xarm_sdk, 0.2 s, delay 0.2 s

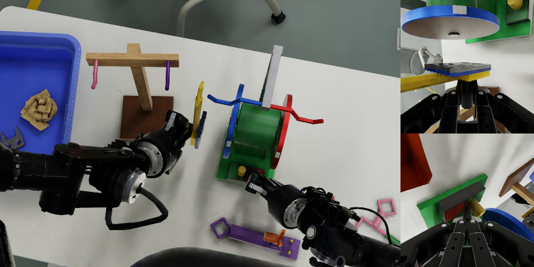R 380 -5 47, 52 60 -62, -15 77 62, 0. L 411 147 132, 68 -24 -69, -71 2 -71, 17. Camera 78 32 1034, 35 9 -93, 25 -97 0
right.set_servo_cartesian([380.4, -4.8, 46.7, 134.8, 29.2, 165.1])
right.set_gripper_position(0)
left.set_servo_cartesian([410.9, 147.1, 131.8, -134.3, -8.7, -100.7])
left.set_gripper_position(170)

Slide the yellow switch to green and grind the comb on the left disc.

right.set_servo_cartesian([380.8, 6.0, 49.9, 134.3, 29.3, 165.2])
right.set_gripper_position(2)
left.set_servo_cartesian([410.8, 147.0, 131.8, -134.3, -8.8, -100.7])
left.set_gripper_position(0)
